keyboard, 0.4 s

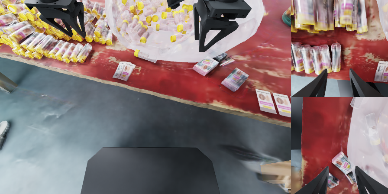R 139 180 266, -2 100 -1, 0 1 100, 45. L -197 197 328, 4 99 13, 99 -2 -14, 38. Base. Camera 275, 0 86 51, 100 -1 0

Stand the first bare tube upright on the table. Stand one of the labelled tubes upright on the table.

R> a41 f23 w28 i1 q11 l8 x1 L> d7 f24 w17 k9 e1 j1 x1
